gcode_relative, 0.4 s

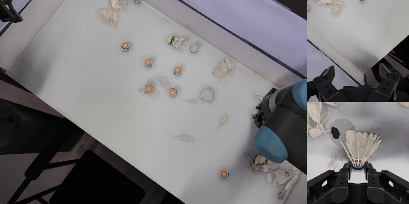R 530 -280 41, 0 0 -100, -98 -20 0, 24. L 329 391 305, -1 1 -100, -67 -74 0, 85. Camera 244 -69 865, 14 10 -99, 58 -81 0

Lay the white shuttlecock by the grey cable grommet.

T1 G91 G1 X0.3 Y-0.3 Z-0.4 A0.0 B-0.1 C0.4 S46.0
